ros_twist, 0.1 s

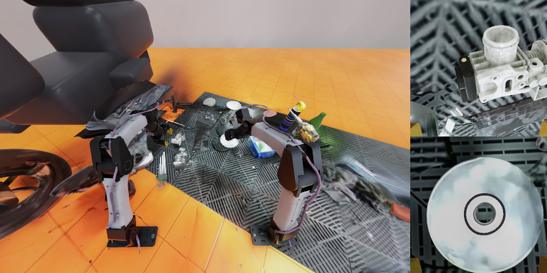R 491 -188 119, 48 13 -86, 25 -97 -1, 71. L 484 229 101, 18 -36 -92, 94 -22 27, 70. Camera 1 0 700, 64 -1 -77, -1 -100 1

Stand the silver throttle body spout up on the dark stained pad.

right_twist: {linear: {x: -0.009, y: -0.007, z: -0.039}, angular: {x: -0.02, y: 0.10, z: 0.02}}
right_gripper: {position: 0.070}
left_twist: {linear: {x: -0.039, y: -0.003, z: -0.036}, angular: {x: 0.11, y: -0.01, z: -0.10}}
left_gripper: {position: 0.070}
